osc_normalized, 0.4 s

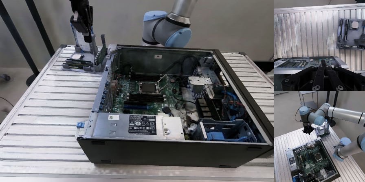R 320 -256 247, 0 0 -100, -100 7 0, 0. Camera 767 -107 468, -69 3 -72, 0 100 4

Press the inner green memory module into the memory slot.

[-0.381, -0.410, -0.481, -0.001, 0.000, -0.046, 1.00]
